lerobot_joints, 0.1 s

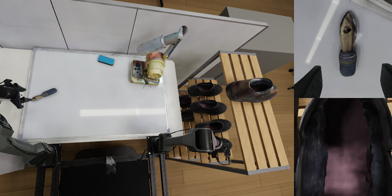R joints -96 96 -43 13 15 -14, -35 -660 92, -3 -45 -89, -100 7 -1, 75. L joints 35 104 -63 -26 58 -69, 310 422 106, 19 -33 -92, 89 46 1, 56. Camera 2 7 1057, 27 -25 -93, -9 -97 24
{"right_j1.pos": -96.3, "right_j2.pos": 96.1, "right_j3.pos": -43.1, "right_j4.pos": 13.1, "right_j5.pos": 14.7, "right_j6.pos": -14.5, "right_grip.pos": 75, "left_j1.pos": 35.2, "left_j2.pos": 104.2, "left_j3.pos": -63.4, "left_j4.pos": -25.7, "left_j5.pos": 58.0, "left_j6.pos": -68.6, "left_grip.pos": 56}

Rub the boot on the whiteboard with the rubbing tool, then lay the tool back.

{"right_j1.pos": -95.7, "right_j2.pos": 85.9, "right_j3.pos": -42.6, "right_j4.pos": 4.4, "right_j5.pos": 18.7, "right_j6.pos": -7.2, "right_grip.pos": 34, "left_j1.pos": 35.2, "left_j2.pos": 104.2, "left_j3.pos": -63.4, "left_j4.pos": -25.7, "left_j5.pos": 58.0, "left_j6.pos": -68.6, "left_grip.pos": 55}
